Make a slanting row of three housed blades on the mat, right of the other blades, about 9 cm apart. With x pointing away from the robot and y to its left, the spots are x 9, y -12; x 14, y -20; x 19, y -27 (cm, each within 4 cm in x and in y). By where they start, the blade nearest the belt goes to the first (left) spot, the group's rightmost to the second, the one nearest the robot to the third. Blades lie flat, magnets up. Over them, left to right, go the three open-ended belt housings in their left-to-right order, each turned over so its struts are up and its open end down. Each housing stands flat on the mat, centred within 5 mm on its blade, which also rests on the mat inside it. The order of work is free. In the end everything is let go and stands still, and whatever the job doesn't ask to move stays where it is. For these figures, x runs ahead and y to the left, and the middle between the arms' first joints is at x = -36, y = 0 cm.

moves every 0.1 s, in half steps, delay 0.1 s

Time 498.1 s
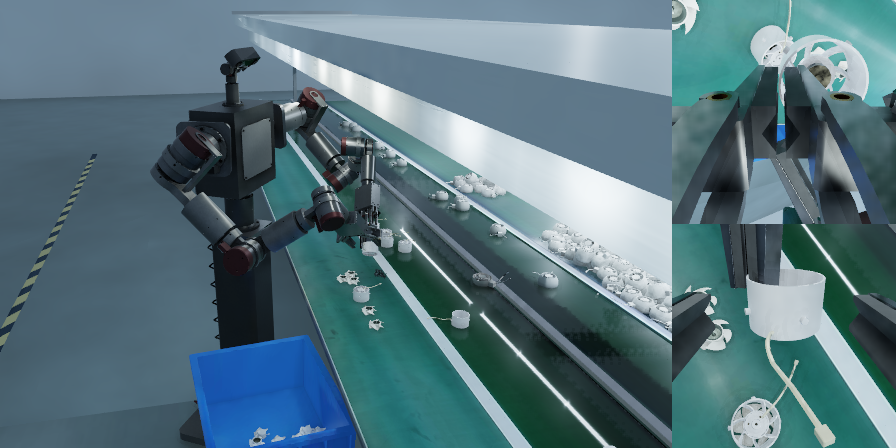C520 R527674692538566565592479468073e443654630 L525679699494577436568456441003e519643810

R498500494508500497500 L497496497500488513500
R500496494511498496500 L495496498500480517500e507498506
R499498496510498498500 L495498498498486513500e510498509
R499498496511498496500 L500498500491496510500
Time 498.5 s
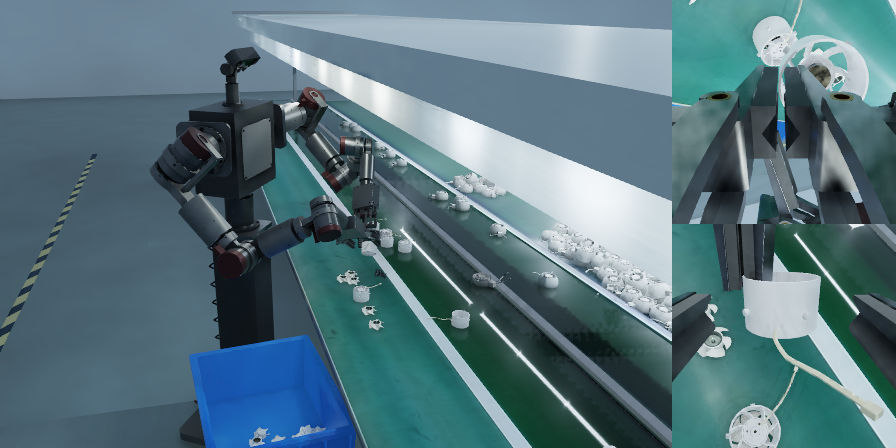C520 R526674691538560571592479468073e439656629 L524678698493576435580465451003e518644810

R500496494515498495500 L500496500484498510500
R498498494516498496500 L501500502486498509500
R498498494515498495500 L501502502483502511500
R500498494517498494500 L501500502478504510500
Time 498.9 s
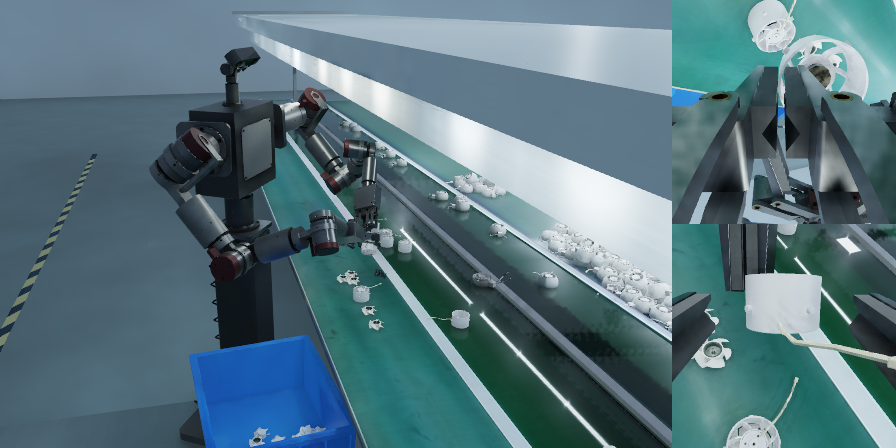C520 R526673691538551577592479468073e437658628 L524677698489568428582465454003e517648816

R500498494518498496500 L502502506478502510500
R500496494521496494500 L499502504473504512500
R500496494524496491500 L501500504469506515500
R500498494516500496500 L501504504483502511500e491512529
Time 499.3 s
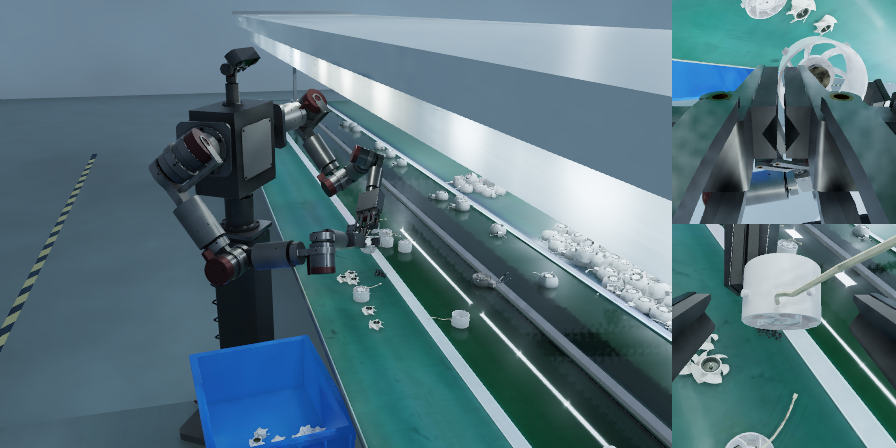C520 R526673690538538584592478468073e434659628 L524675698481551416582461458003e513654825

R499498496516498496500 L501502502481502511500
R501496496523496492500 L501498502471508513500
R503498497525496493500 L503500503468506518500
R501498497525496493500 L502498499468506516500
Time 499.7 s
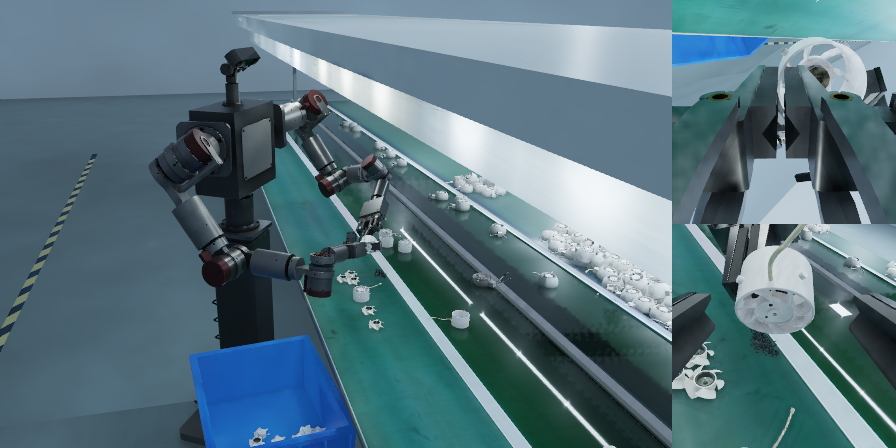C520 R526673689537524590592478468073e433659628 L524675698473532409582459461003e510657829

R504494499527496492500 L499494498466506519500
R504494499527496492500 L497492497466506519500
R506494498519496495500 L498490494476504515500
R505494496511498496500 L501490496484504510500
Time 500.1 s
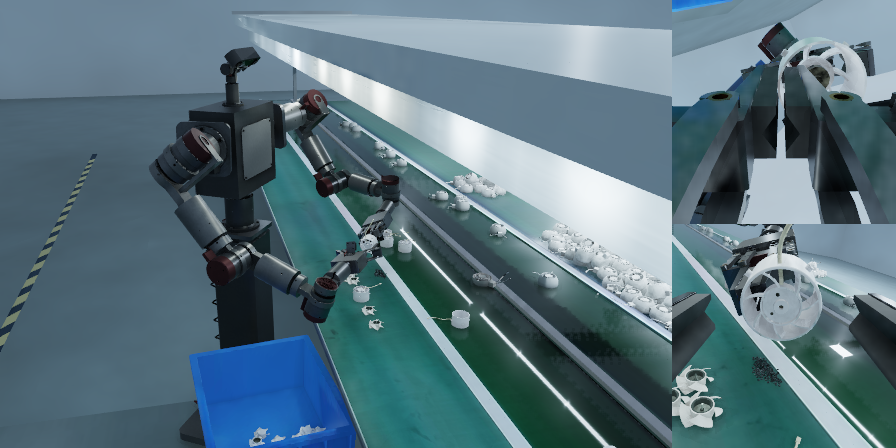C520 R526673690534505594592479468073e437657628 L524676699467507406585459467003e508658826

R505494496506500498500 L501494497492502503500
R503496497 L501496497499500503505
R501498496
R501498496
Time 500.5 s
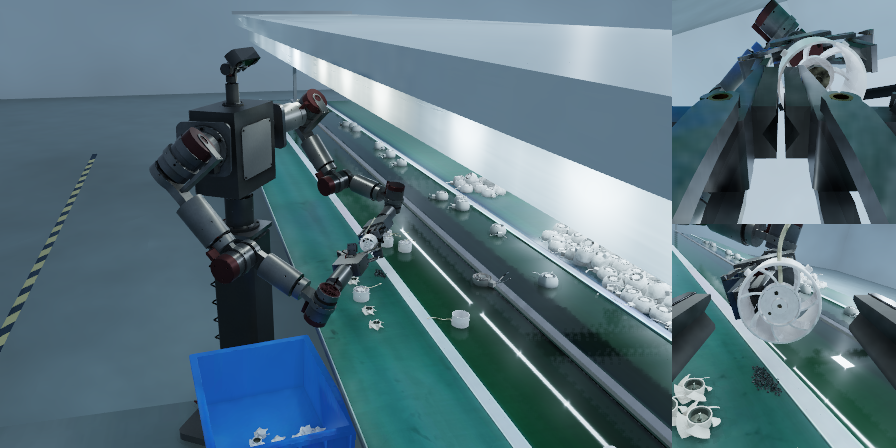C520 R526673690533501594592479468073e440655627 L524675698466502406586460468003e509657823

R503498497
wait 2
R501500502
R500502506
R502502512502502499500
R504502516
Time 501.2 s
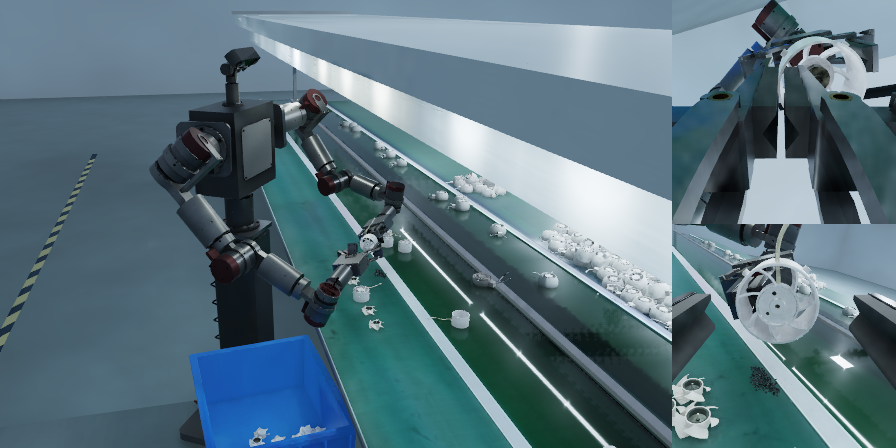C520 R527672690534500594592479467073e440655627 L524675698466501406586460468003e509657823

R503502520
R506502521
R504500516
R502500510
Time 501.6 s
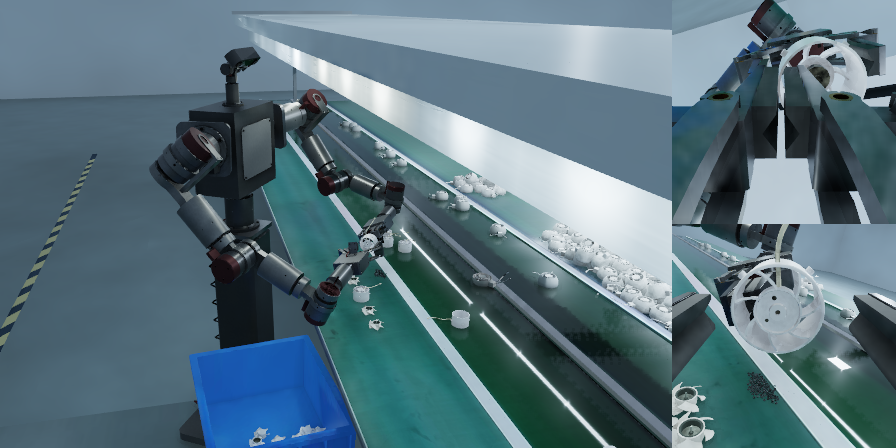C520 R528672693535499594592479466073e439656630 L524675698466501406586460468003e509657823

R502500506500500500495
R501500504500500500495
R501500502500500500489
R500500500500500500489
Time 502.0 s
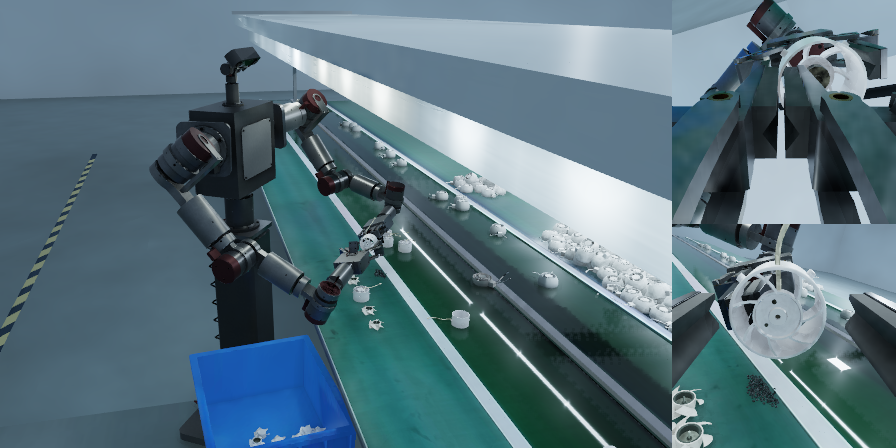C520 R528672694535499594592479466068e440656630 L524675698466501406586460468003e509657823

R500500500500500500489
R501500502500500500489
R500502500500500500489
R500500500500500500489
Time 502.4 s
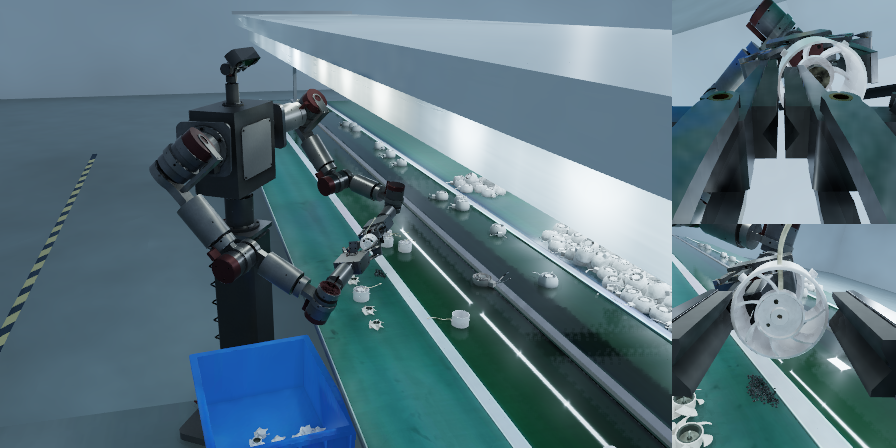C520 R528672694535499594592479466052e440656630 L524675698466501406586460468003e509657823

R500500500500500500489
R500500500500500500495
R500500500500500500495
R500500500500500500495 L500500500500500500524
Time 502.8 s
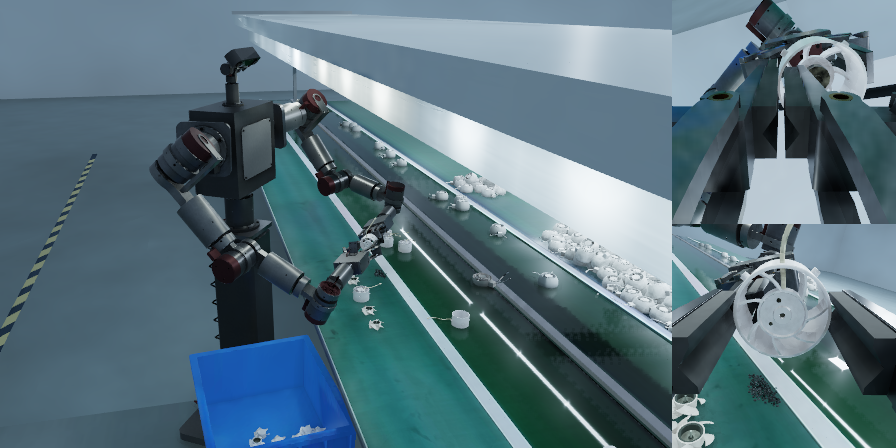C520 R528673694534499594592479466050e440656630 L524675698466501406586460468003e509657823

R500500500500500500505 L500500500500500500524
L500500500500500500515
hold
hold
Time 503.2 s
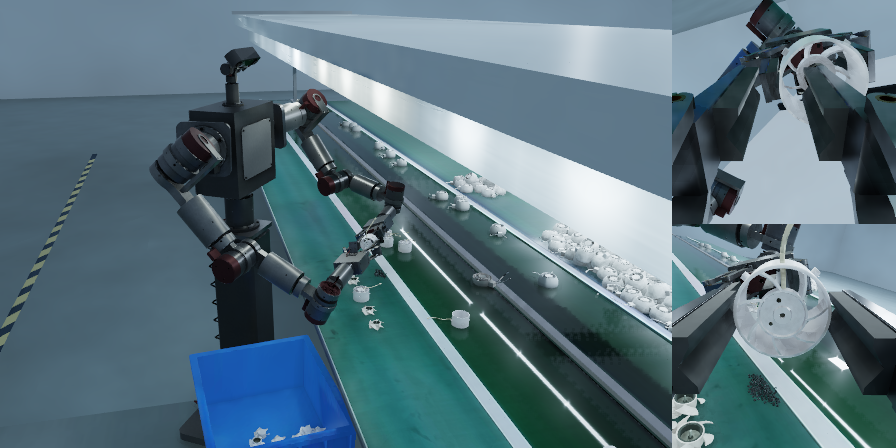C520 R528673694535499594592479466050e440656630 L524675698466501406586460468025e509657823

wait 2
R499500496 L501500504
R497500492 L503500509
R495500485498500501500 L505500515501502496500
R493500481494502502500 L509500520501502491500
R496500482490504508500 L511500519506504481500
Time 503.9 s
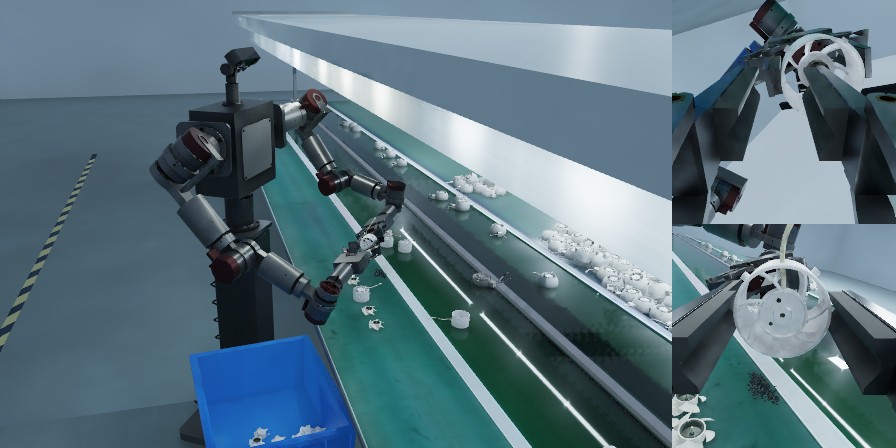C520 R528672693535500594592479466050e439656630 L525674700465502406585458467025e510657824

R495500487487504511500 L510502516509508471500
R497498491484504510500 L510502516507510468500e533480515
R497498491483504511500 L512498515507510466500e533480515
R498498490482504509500 L513498517508510465500
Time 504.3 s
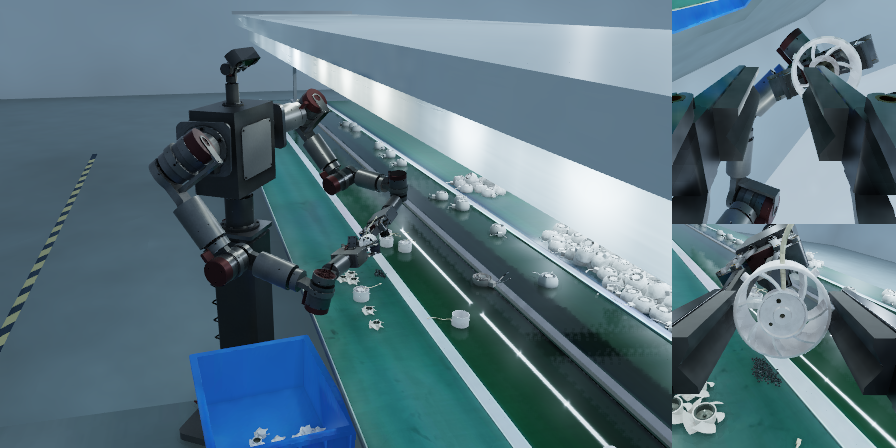C520 R527671690537512592592484465050e435659629 L526675704461514409572444460025e514654827

R498500490482504509500 L512500515508510465500
R498498490483506511500 L511500513508510465500
R499498492483506511500 L510498511509510467500
R497498492483504511500 L508498510507508468500
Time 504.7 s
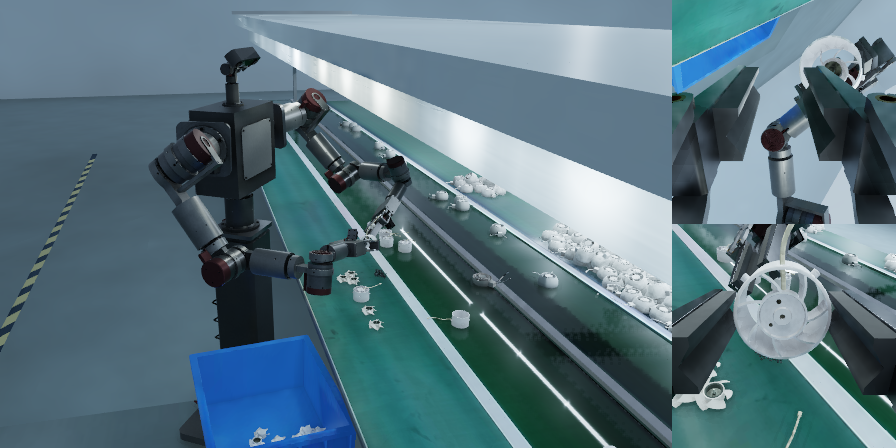C520 R527670688539527588592488463050e433659628 L528674707460530414553431451025e520650829

R499496492484504510500 L508498510507508468500
R501496496489502504500 L507502508505506479500
R501498496489502504500 L507500506505506479500
R500498494488504509500 L505500507506508475500
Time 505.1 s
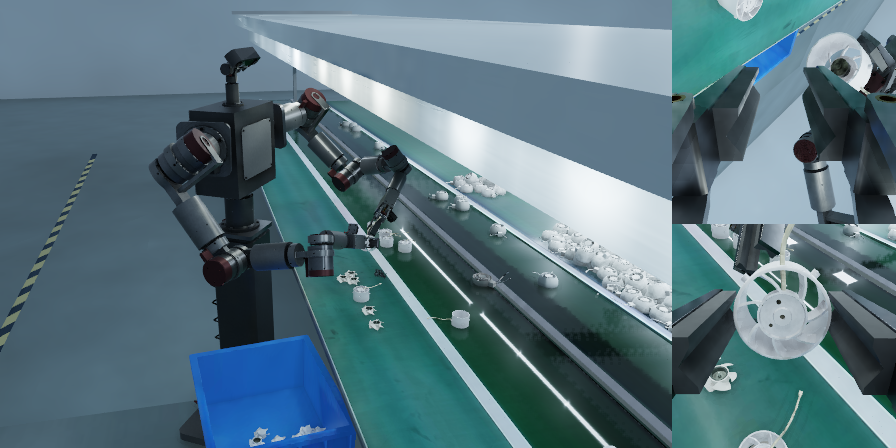C520 R527670687539538584592490461050e434659627 L530674708462542417535424445025e523648830

R501496496489502506500 L506498504503506480500
R499496496489502506500 L506498504505506479500
R501496496486504509500 L505498507507508474500
R501496496489502506500 L504498505505506479500
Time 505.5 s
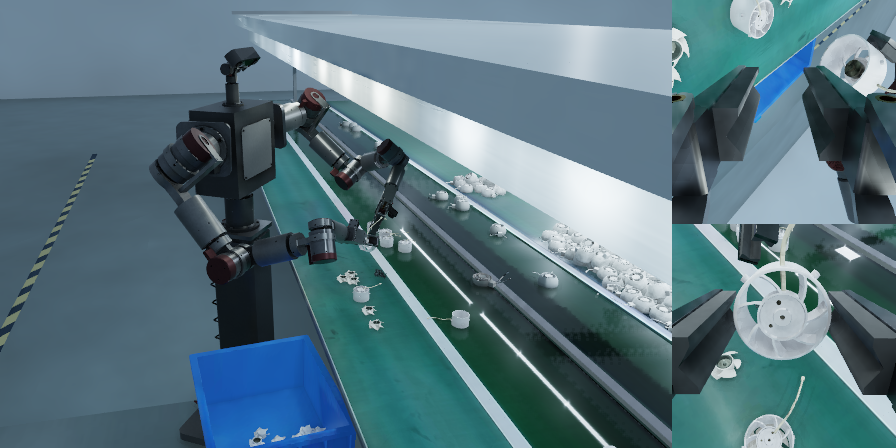C520 R526669686539547579591493460050e437657626 L531674709466552421519422440025e525645829

R501496497491502503500 L505498502504506482500
R501498497490504508500 L506500504505506479500
R501496496489502506500 L504498505505506479500
R501496497492500503500 L503500503503504486500
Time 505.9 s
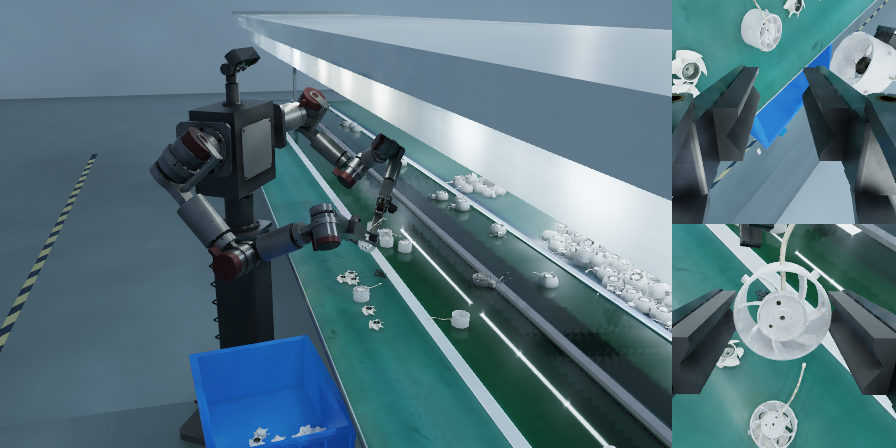C520 R526669685537555575591495458050e440655626 L531674710471559425504423437025e527643829

R499496498491502505500 L503500501505504483500
R499496498490504508500 L503500503506506476500
R501496497489502506500 L503498503505506479500
R501496497488502507500 L503498503505506479500
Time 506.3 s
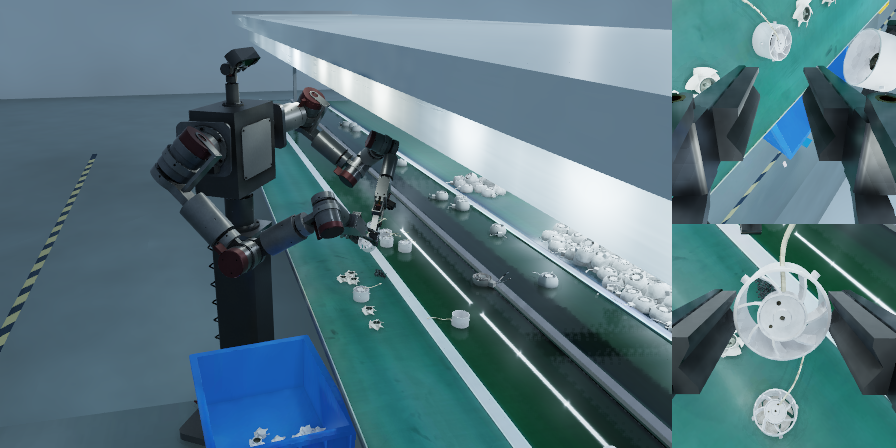C520 R526669684536562570590497457050e444652625 L532674711477566428491425434025e529641828

R502494499488504509500 L503498503506508475500
R502494499489502506500 L504498501505506479500
R500494500489502506500 L504498501504506477500
R501494497488504509500 L503498501505508473500
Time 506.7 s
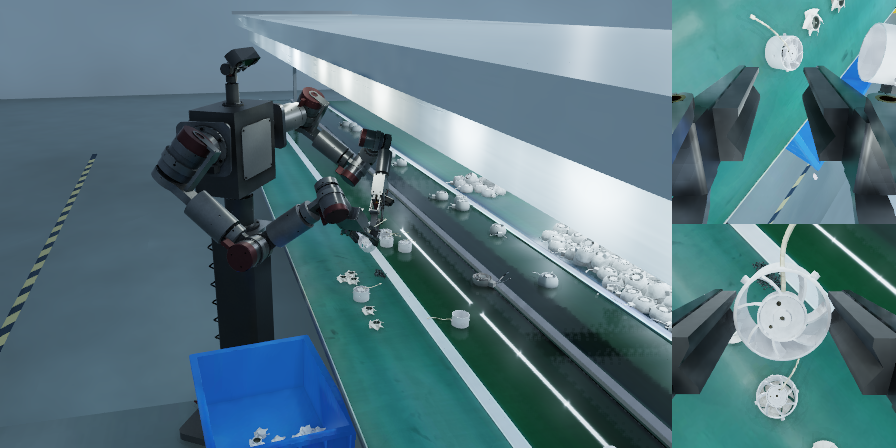C520 R526668684533571563589499454050e449648626 L533673711487573432474432432025e530638826

R502494499489502506500 L501498502506506481500
R500494500492500503500 L503498501503504486500
R500496500493502505500 L502498499503504486500
L500500500502502493500
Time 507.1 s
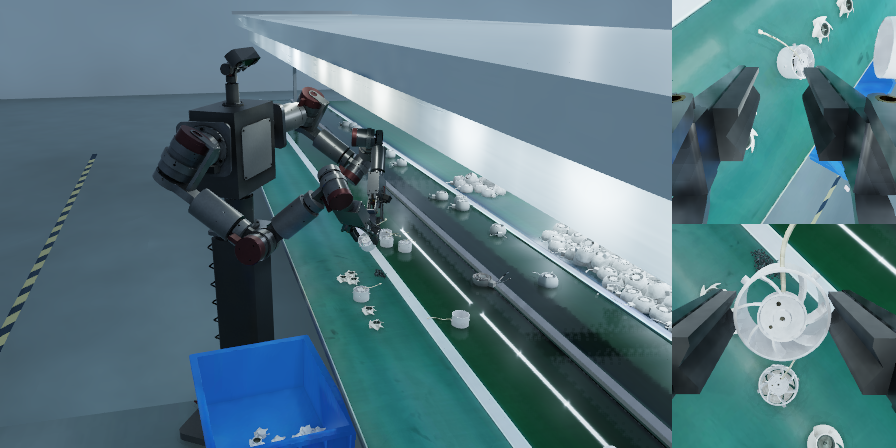C520 R526667683531576557588499453050e453645627 L533673712494576436463438431025e531637825

hold
hold
hold
R505512496498504505500e503498503
R513546484491514516500e510490511
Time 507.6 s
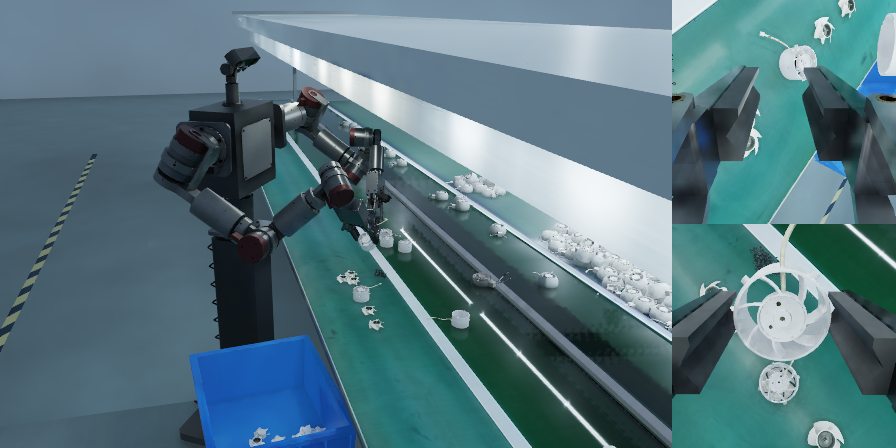C520 R526667683531577556588500452050e454644628 L533673712494576436462439431025e531636824

R519582470479526531500e520482520
R516606450469534539500e529472528
R508612429461538540500e533468533
R496604414454540538500e531466533
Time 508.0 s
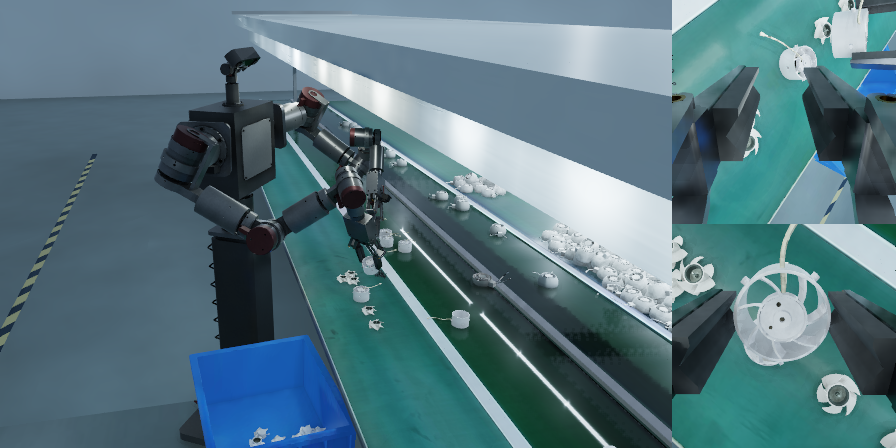C520 R529687674520591536574510433050e458640632 L533673712494576436462439431025e531636824

R489582406452534530500e529466532
R487552413458526520500e522472524
R493524445474516510500e512484515
R499506479491504503500e505492507
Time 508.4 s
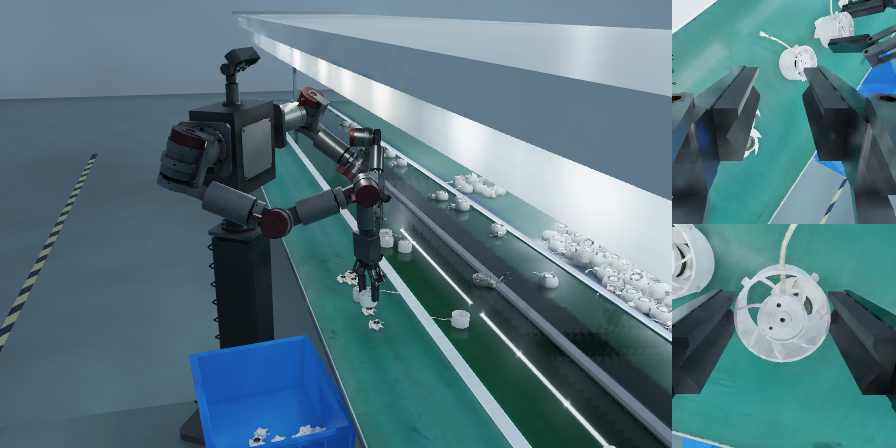C520 R526703656505600503554499416050e463634637 L533673712494576436462439431025e531636824

hold
hold
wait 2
R503504501
R503506501
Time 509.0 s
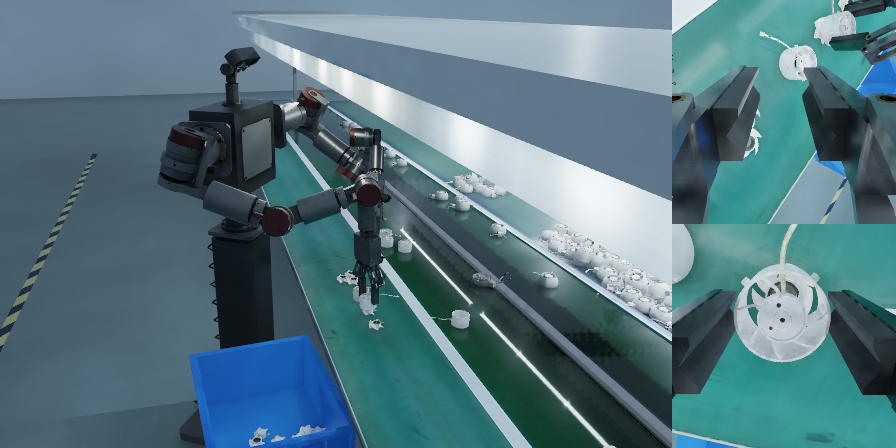C520 R526704654504600500553498415050e464633638 L533673712494576436462439431025e531636824

R503512501
R502520499
R502520499
R500518500
